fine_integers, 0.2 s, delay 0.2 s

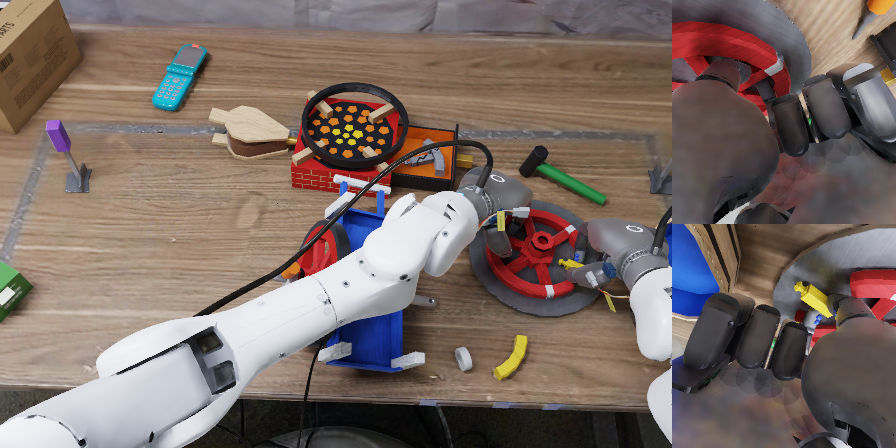R 489 -338 22, 16 11 -98, -84 54 -7, 10, tips -47 -151 235, -45 -168 234, -21 -141 139, -5 -146 136, 10 -155 126. L 532 -251 19, 1 -19 -98, 95 -31 7, 10, tips -41 153 223, -43 172 223, -19 147 133, 3 148 132, 18 156 121. Camera -6 14 848, 56 0 -83, 1 -100 1
48882,-33807,2200,-14129,25886,350,1005,-4744,-15073,23489,-4490,-16821,23387,-2115,-14134,13882,-537,-14582,13584,974,-15540,12594,53173,-25099,1933,24118,17423,-1609,1042,-4126,15298,22302,-4276,17216,22288,-1879,14735,13300,264,14790,13192,1845,15649,12142

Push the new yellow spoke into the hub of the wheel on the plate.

49277,-33307,2085,-14118,25896,339,0,-4743,-15073,23489,-4486,-16813,23383,-2120,-14140,13874,-537,-14581,13584,974,-15540,12594,53168,-25117,1939,24112,17419,-1613,0,-4129,15291,22307,-4268,17197,22278,-1881,14740,13294,262,14793,13187,1845,15649,12142
